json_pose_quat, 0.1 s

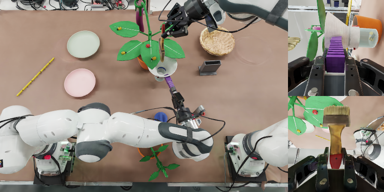R 387 -53 497, -10 70 -71, -99 -13 1, 30. L 261 -120 201, 94 33 3, 3 0 -100, 23. Camera -84 17 1053, 35 1 -94, 0 -100 -1
{"right": {"position": [0.387, -0.053, 0.497], "rotation": [0.247, -0.692, 0.613, 0.289], "gripper": 0.030}, "left": {"position": [0.261, -0.120, 0.201], "rotation": [0.583, -0.570, 0.399, -0.420], "gripper": 0.023}}

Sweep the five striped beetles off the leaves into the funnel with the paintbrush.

{"right": {"position": [0.392, -0.019, 0.497], "rotation": [0.250, -0.691, 0.610, 0.298], "gripper": 0.000}, "left": {"position": [0.256, -0.119, 0.196], "rotation": [0.599, -0.571, 0.386, -0.408], "gripper": 0.000}}
